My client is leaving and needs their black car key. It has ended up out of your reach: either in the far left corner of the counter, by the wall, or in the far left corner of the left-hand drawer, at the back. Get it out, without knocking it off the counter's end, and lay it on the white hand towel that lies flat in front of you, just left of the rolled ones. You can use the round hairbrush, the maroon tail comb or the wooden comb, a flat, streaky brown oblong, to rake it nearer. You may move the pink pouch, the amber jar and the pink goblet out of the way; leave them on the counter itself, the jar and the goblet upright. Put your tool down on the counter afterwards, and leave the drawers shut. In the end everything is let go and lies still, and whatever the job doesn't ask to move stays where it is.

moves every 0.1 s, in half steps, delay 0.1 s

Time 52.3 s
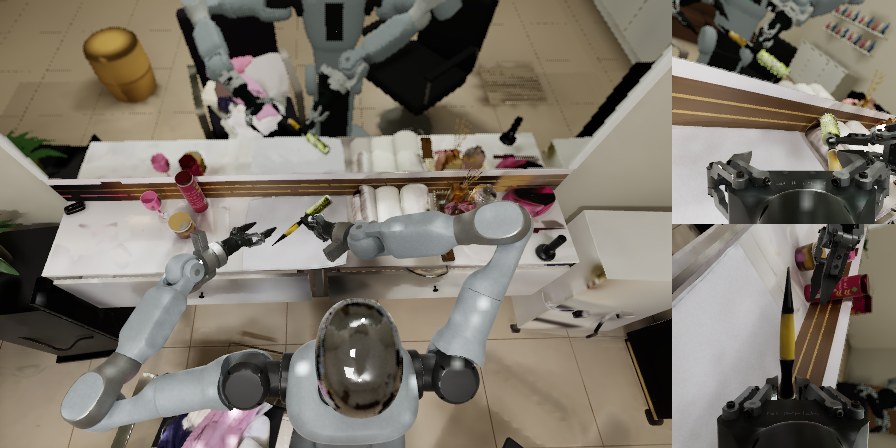C561 R472770401437555554465417544020e594680347 L451763396564537568575449458101e367730259

L550486461499516490500e500498498
L520496484500506496500e500498498
L504500496
hold
hold
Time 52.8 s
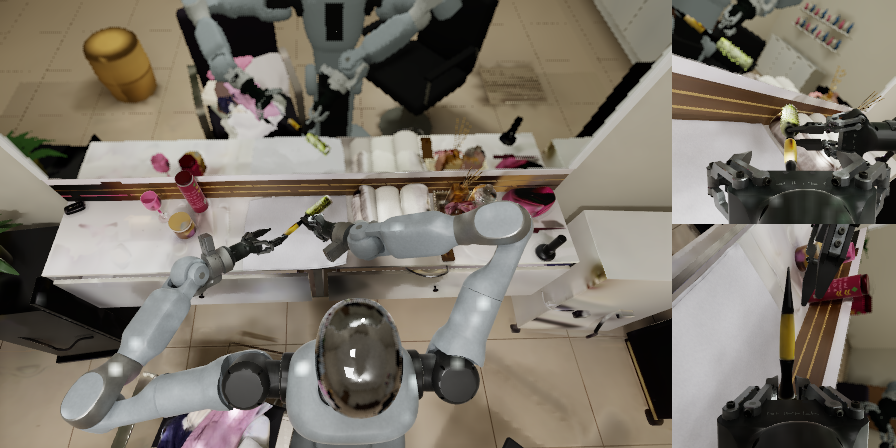C561 R472770401437555554465417544020e594680347 L460760389573532561566444450101e367730259

hold
hold
L504504502500500500478
L510510505500500500478
L512514503498500500484
L512514503
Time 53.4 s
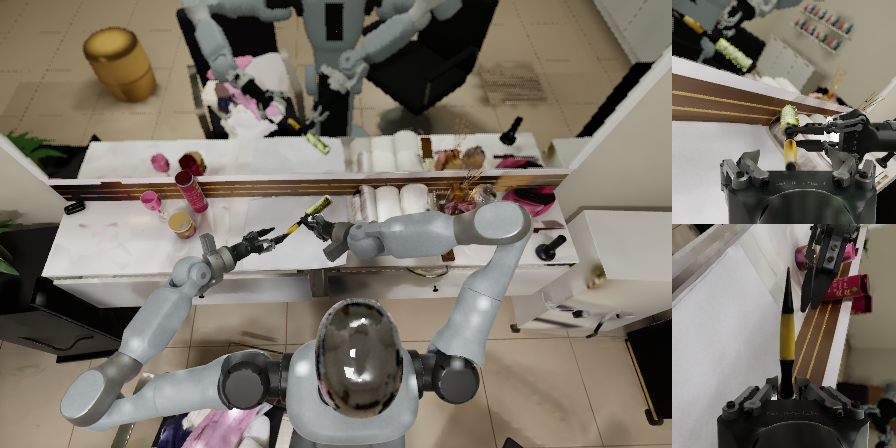C561 R472770401437555554465417544020e594680347 L461761389572532561566444450082e367729260

L512512503
L510510501
L508508501
L508508501500502500476
L508510501500502500476
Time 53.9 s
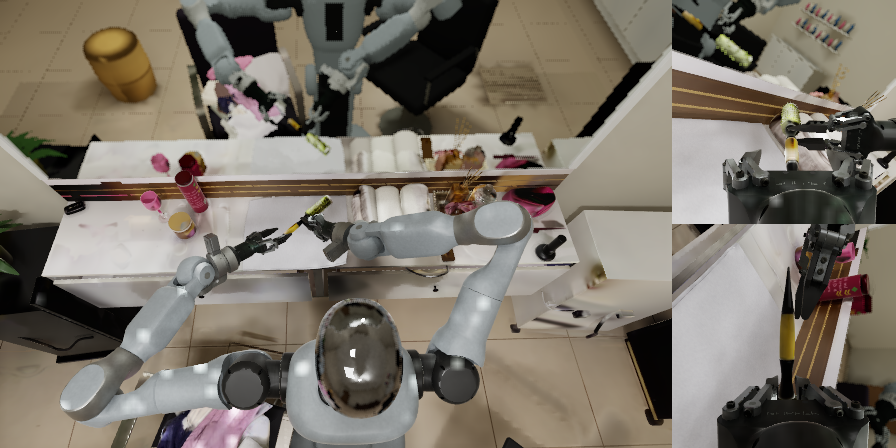C561 R472770401437555554465417544020e594680347 L463763390573532561566444450076e366728262

L506510503500500500484
L506510503
L506510503
L508510503
L508510503
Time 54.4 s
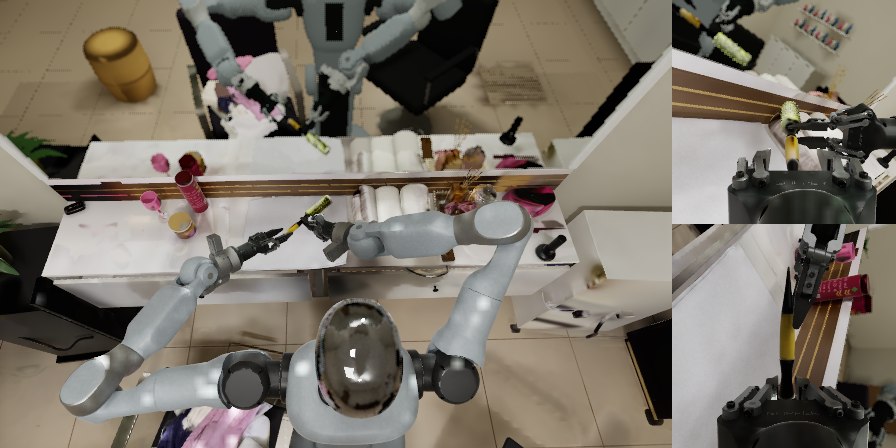C561 R472770401437555554465417544020e594680347 L465764391573531561566444450057e366726264

L506510503
L506510503
L506510503
L502508502
L500506502498500502460
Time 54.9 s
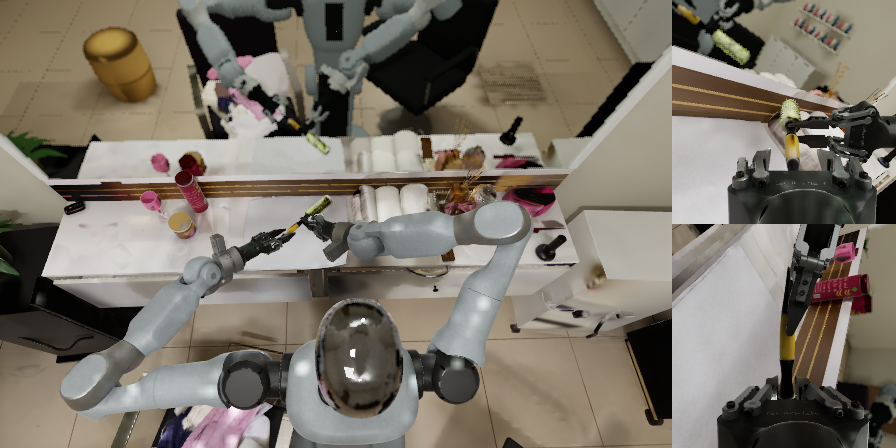C561 R472770401437555554465417544020e594680347 L466765391573531561566444450057e366725266

L500504500498500500460
L500502500500500500460
L500502500500500500473
L500502500500500500483
L500502500500500500483
